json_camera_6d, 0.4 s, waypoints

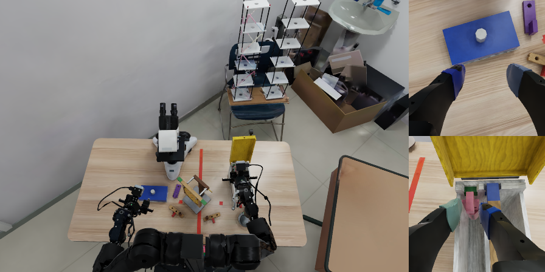R 164 169 1251, -5 -39 92, 100 -6 3, 20. L -294 303 1196, 19 -12 97, 95 27 -15, 45. Camera 1325, 1 -52 -85
{"right": {"position": [0.164, 0.169, 1.251], "rotation": [-0.043, -0.918, -0.394, 0.998, -0.061, 0.031], "gripper": 0.020}, "left": {"position": [-0.294, 0.303, 1.196], "rotation": [0.247, -0.955, -0.164, 0.950, 0.272, -0.154], "gripper": 0.045}}

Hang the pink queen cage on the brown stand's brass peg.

{"right": {"position": [0.162, 0.172, 1.278], "rotation": [-0.052, -0.919, -0.390, 0.996, -0.074, 0.043], "gripper": 0.020}, "left": {"position": [-0.294, 0.304, 1.196], "rotation": [0.248, -0.955, -0.164, 0.950, 0.273, -0.154], "gripper": 0.044}}
